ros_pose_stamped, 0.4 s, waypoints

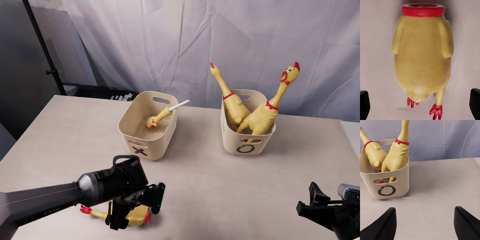R 222 -320 282, 91 -9 -40, -10 -99 0, 57. L 214 163 115, 16 30 -94, -99 10 -14, 99. Camera -21 -25 727, 68 8 -73, 12 -99 0
right_pose: {position: {x: 0.2221, y: -0.3195, z: 0.2815}, orientation: {x: 0.835, y: -0.043, z: 0.547, w: 0.028}}
right_gripper: {position: 0.0572}
left_pose: {position: {x: 0.2142, y: 0.1632, z: 0.1153}, orientation: {x: -0.670, y: 0.723, z: 0.054, w: 0.163}}
left_gripper: {position: 0.0990}

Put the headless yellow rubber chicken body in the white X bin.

right_pose: {position: {x: 0.2221, y: -0.3198, z: 0.2815}, orientation: {x: 0.835, y: -0.044, z: 0.547, w: 0.028}}
right_gripper: {position: 0.0576}
left_pose: {position: {x: 0.2220, y: 0.1770, z: 0.0416}, orientation: {x: -0.672, y: 0.719, z: 0.055, w: 0.169}}
left_gripper: {position: 0.0996}
